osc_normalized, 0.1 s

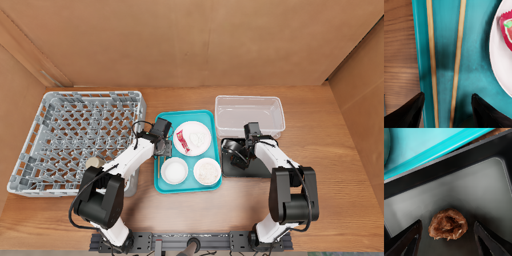R 329 -208 29, 9 24 -97, 92 -39 -1, 56. L 366 129 54, 25 2 -97, 0 -100 -2, 56. Camera 54 -15 905, 45 0 -90, -1 -100 -1

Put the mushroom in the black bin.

[0.013, 0.011, 0.062, -0.001, -0.019, 0.001, -0.47, 0.000, 0.000, 0.000, 0.000, 0.000, 0.000, -0.16]
